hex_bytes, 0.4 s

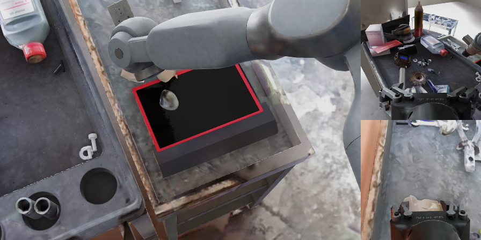R -92 1032 522, -5 90 44, 91 -14 39, 69. L -462 691 130, 19 59 78, 98 -5 -20, 102. Camera 865, 0 95 32, 100 0 0

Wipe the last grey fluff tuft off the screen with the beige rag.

8097FE8047F78108047BA800800800800800800000
